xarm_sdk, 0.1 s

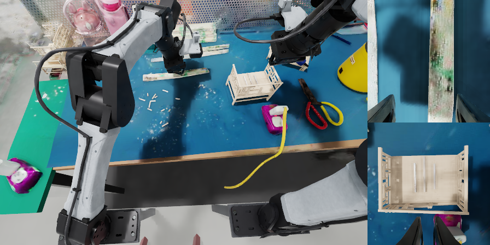R 395 -264 190, 33 4 -94, 11 -99 0, 13. L 524 -2 48, 24 -29 -93, -97 -15 -20, 56. Camera 51 4 543, 42 -2 -91, -4 -100 0
right.set_servo_cartesian([395.2, -264.4, 189.7, -179.8, -19.1, 6.2])
right.set_gripper_position(114)
left.set_servo_cartesian([524.2, -1.6, 47.7, -167.7, -18.6, -85.4])
left.set_gripper_position(486)

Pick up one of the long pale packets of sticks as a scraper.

right.set_servo_cartesian([395.2, -264.4, 189.7, -179.8, -19.2, 6.2])
right.set_gripper_position(105)
left.set_servo_cartesian([523.1, -3.2, 48.0, -167.8, -18.7, -85.6])
left.set_gripper_position(484)
